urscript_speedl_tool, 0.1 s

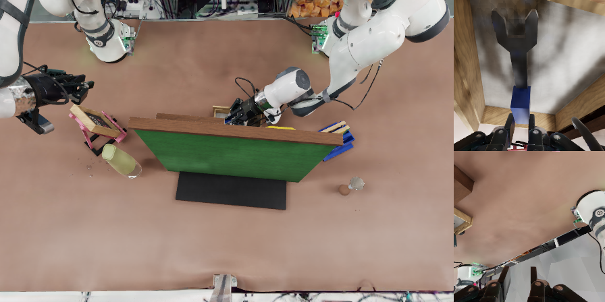R -413 647 444, 35 68 64, -81 -13 57, 26. L -11 989 480, -69 72 -7, 13 4 -99, 17. Camera 1042, -1 94 34, 100 2 0

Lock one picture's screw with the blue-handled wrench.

speedl(in_tool([0.000, 0.000, 0.000, 0.00, 0.00, 0.00]), a=5) # right
rq_move(178) # right
speedl(in_tool([0.009, 0.003, 0.009, 0.00, 0.00, 0.00]), a=5) # left
rq_move(254) # left
